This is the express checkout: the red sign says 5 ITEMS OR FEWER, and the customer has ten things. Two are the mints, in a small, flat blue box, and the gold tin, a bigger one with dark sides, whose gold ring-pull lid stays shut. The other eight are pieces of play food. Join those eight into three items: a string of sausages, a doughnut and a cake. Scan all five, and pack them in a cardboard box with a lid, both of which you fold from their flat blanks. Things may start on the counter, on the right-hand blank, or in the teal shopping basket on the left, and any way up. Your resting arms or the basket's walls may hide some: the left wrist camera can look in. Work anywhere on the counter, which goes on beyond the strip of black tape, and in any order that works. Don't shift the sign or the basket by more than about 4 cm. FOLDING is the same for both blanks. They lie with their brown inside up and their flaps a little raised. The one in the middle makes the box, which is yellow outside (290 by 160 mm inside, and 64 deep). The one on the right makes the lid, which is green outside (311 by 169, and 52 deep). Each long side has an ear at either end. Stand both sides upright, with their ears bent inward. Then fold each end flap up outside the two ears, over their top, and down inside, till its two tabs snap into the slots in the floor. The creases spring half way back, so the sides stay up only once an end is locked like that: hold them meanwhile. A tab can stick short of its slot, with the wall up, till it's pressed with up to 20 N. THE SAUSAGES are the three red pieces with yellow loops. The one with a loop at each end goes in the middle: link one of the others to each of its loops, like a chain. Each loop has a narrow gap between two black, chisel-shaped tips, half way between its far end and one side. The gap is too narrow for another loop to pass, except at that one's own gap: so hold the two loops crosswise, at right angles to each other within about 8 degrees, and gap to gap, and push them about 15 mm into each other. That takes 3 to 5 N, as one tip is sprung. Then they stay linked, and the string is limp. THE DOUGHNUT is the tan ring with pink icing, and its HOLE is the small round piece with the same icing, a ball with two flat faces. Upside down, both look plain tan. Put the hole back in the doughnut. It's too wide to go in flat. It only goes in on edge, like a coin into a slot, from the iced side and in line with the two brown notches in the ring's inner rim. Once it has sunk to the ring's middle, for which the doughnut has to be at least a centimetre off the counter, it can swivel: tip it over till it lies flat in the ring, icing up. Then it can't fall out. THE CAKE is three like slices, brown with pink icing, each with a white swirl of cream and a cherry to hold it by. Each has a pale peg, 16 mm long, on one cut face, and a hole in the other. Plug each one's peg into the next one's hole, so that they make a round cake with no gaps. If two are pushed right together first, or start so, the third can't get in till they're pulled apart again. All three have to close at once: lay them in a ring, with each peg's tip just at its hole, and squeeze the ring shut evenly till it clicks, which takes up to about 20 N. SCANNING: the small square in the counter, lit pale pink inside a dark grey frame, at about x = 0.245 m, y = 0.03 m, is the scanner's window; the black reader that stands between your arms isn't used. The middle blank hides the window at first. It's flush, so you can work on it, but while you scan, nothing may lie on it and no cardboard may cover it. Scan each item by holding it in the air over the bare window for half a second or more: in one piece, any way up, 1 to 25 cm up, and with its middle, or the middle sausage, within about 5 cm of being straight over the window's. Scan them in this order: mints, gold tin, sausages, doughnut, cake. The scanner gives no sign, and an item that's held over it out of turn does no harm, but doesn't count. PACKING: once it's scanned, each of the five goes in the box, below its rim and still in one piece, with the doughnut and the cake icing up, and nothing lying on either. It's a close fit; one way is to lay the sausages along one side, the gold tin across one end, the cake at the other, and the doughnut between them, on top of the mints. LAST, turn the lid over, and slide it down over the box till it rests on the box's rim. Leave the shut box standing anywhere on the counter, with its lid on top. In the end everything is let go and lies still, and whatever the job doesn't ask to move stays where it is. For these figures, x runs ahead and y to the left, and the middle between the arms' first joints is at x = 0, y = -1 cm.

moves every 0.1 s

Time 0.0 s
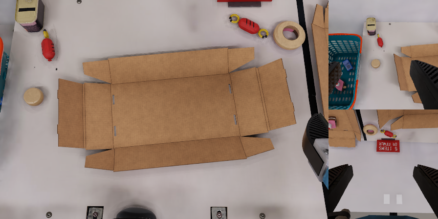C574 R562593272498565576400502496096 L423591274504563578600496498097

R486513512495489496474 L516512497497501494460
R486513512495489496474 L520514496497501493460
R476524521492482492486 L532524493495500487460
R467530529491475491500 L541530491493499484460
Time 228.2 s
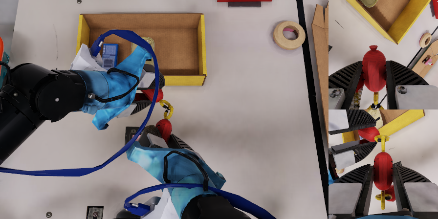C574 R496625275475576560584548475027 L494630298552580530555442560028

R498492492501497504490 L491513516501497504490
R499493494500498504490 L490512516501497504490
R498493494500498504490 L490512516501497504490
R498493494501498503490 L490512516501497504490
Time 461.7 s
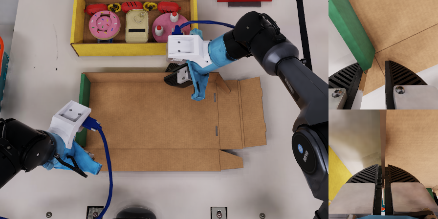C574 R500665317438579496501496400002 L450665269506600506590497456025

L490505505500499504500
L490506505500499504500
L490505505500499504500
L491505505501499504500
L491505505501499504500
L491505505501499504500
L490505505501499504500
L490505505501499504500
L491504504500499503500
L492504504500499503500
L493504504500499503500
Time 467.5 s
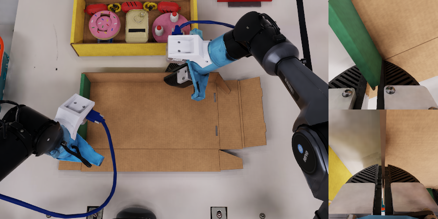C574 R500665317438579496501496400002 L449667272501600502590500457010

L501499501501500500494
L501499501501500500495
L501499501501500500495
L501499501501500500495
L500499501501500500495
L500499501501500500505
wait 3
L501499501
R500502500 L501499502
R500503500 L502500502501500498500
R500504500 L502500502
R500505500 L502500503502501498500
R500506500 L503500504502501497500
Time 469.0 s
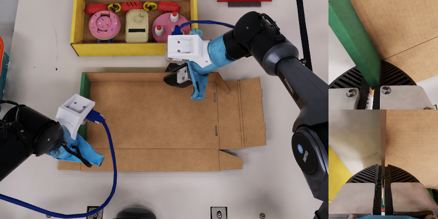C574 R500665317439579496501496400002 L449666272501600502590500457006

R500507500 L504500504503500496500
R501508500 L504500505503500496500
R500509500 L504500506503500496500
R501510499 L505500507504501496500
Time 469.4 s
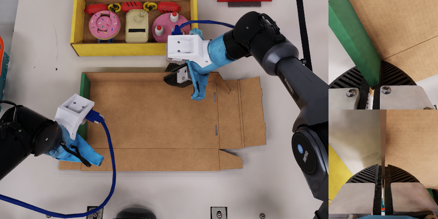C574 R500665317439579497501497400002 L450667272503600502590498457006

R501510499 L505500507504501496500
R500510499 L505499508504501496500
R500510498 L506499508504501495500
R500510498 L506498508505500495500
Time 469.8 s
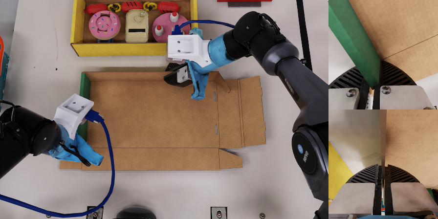C574 R500665317439579497502498400002 L450667272504600502590497457006

R500510498 L506498508505500496500
R500510497 L505498508504500497500
R500510497 L505498508504500497500
R500510497 L505498508504500497500
R500510497 L505498508504500497500
R500510497 L505498508504500497500
R500509497 L505498508504500497500
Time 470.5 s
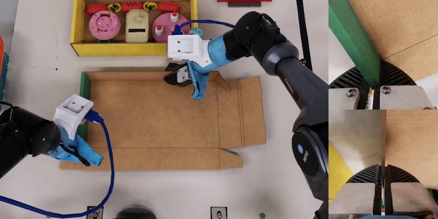C574 R500665317439579497502498400002 L450667272505600503590496457006

R500509497 L505498507504501497500
R500509497 L505498507504501497500
R500509497 L504498507503500498500
R500509497 L504498507503500498500
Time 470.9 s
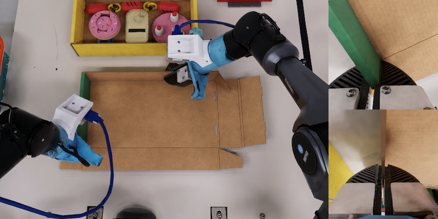C574 R500665317439579497502498400002 L450667272506600503590496456006

R500509497 L505498507503500498500
R500509497 L505498507503500498500
R500509497 L504498507503500498500
R500509497 L504498507503500498500
R500509497 L504498507503500498500
R500509497 L505498507503500498500
R500509497 L505498507504500497500
R500509497 L505498507504500497500
R500510497 L505498508505500496500
R500510497 L505498508505500496500
R500510497 L506498508505500496500
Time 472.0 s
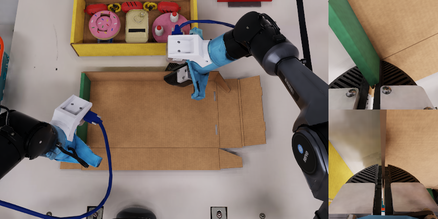C574 R500665317439579497502498400002 L450667272507600505590495456006

R500510497 L506498509505500496500
R500510497 L506497509505499495500
R500510497 L507497509506499495500
R500510497 L507497510506499495500
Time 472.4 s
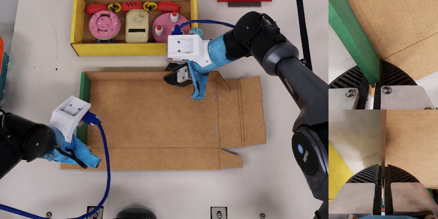C574 R500665317439579497502498400002 L450667272509599506589494455007

R500510497 L507497510506499495505
R500511497 L507497511506499495500
R500511497 L507497511506499495500
R500511497 L507497511506499496500
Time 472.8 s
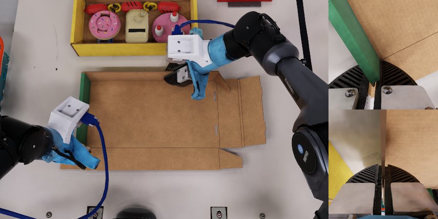C574 R500665317439579497502498400002 L450667272511599508589493455007

R500511497 L508497511506499496500
R500511497 L508497511506499496500
R500511497 L507498511506499496500
R500511497 L507498511505499496500
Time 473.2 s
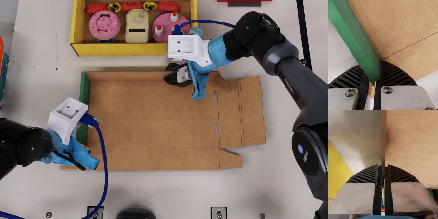C574 R500665317439579497502498400002 L450667272512599509589493455007

R500511497 L507497511505499497500
R500511497 L507498511504498497500
R500511497 L507498511504498497500
R499511496 L507498510504498497500
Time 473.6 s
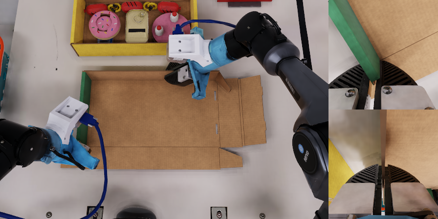C574 R501665318438579498501499400002 L450667273513599510589493454007

R500510496 L506498509503498497500
R500510496 L506498509503498497500
R500510496 L506498509503498497500
R499510496 L507498508503498497500
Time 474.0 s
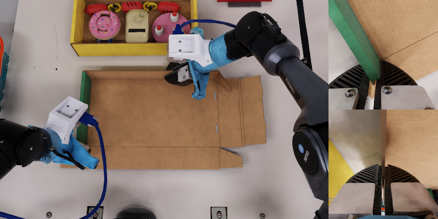C574 R501665318438579498501499400002 L450667273513599511589493454007

R499510496 L507498508503498498500
R500510496 L506498508503498498500
R500510496 L507498508503498497500
R500510496 L507498508503498498500
R499510496 L506498508503498498500
R499510496 L507498508503498497500
R499507496 L504497503501498500490
R500503496 L501496499499498502493
R500501496 L501496498499498503520
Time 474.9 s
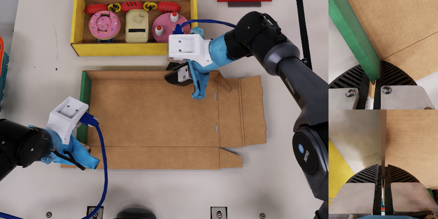C574 R501665318438579498501499400002 L450667273512599511589494455009

R500498496 L500497497498498503520
R499499496497500499514 L500497496498499502514
R499499497498500499513 L496500494497500503500
R500498497498500500508 L495501492496500503500
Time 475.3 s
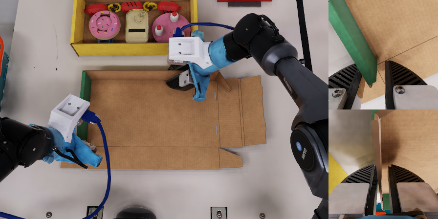C574 R502668317441580496501496400014 L452666274513598513590494456025

R497491500 L495501492496500503500
R495487502 L495501492496500503500
R494487501 L495501492496500503500
R494487501 L493490489496500503500
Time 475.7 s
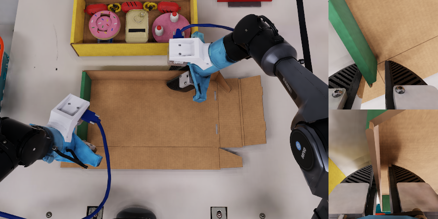C574 R502669316441580495501495400014 L452666274512598512590494456025

R495487502 L493479487497500503500
R506487502 L493464488497500502521
R517487502 L494454491497500502521
R527487502 L493454505505498500511
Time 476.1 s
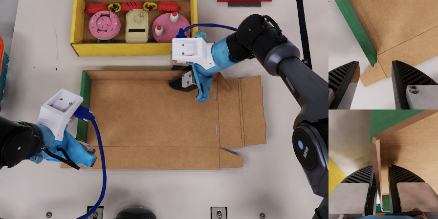C574 R505669317440580496501495400014 L451654274513598513590494456044

R533487502 L490458518514495498500
R534488501 L486465532523491496500
R533487500502498501500 L485469542529489494500
R533487500 L488481530521492495500
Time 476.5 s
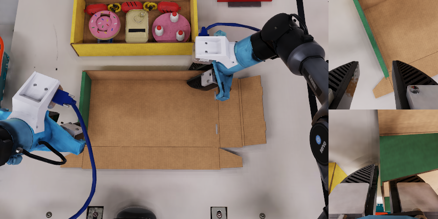C574 R516669317440580496499495400014 L449641285517590540593499462045

R533488500 L492493513509495498500
R522487500 L494501500
R511488499 L495504496
R503487499 L495504496
